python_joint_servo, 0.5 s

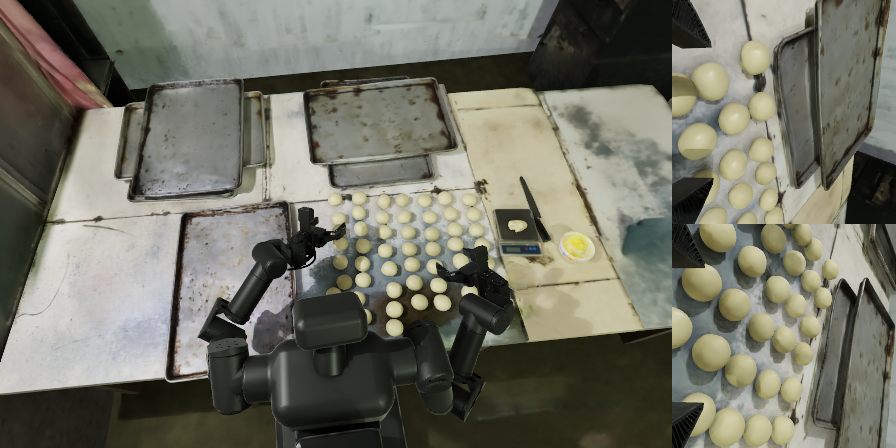R joints 13 -11 -46 -132 17 51 80, 378 -438 139, 76 31 -57, 38 -92 0, 108. L joints -32 21 -36 -108 68 48 31, 555 -50 143, 69 -54 -48, -46 -84 28, 108. Camera -122 -14 1347, 48 -3 -88, -9 -100 -1
right.servo_j([0.231, -0.200, -0.800, -2.312, 0.296, 0.892, 1.392])
right.gripper.move(0.108)
left.servo_j([-0.550, 0.361, -0.624, -1.883, 1.190, 0.845, 0.538])
left.gripper.move(0.108)

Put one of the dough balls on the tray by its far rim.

left.servo_j([-0.761, 0.345, -0.936, -1.783, 1.437, 0.836, 0.899])
